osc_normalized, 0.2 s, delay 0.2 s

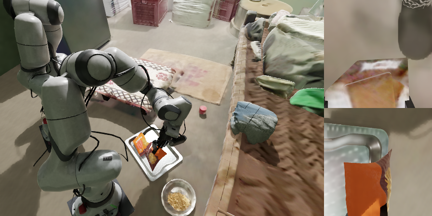R 325 -234 121, -57 -1 -82, -82 -2 57, 25. L 116 625 86, 12 5 -99, 41 -91 1, 72. Camera 73 -608 1008, 41 52 -75, 79 -62 0

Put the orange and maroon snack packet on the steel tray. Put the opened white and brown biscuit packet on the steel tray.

[0.000, 0.000, 0.000, 0.000, 0.000, 0.000, 1.00, 0.000, 0.000, 0.000, 0.000, 0.000, 0.000, -0.63]
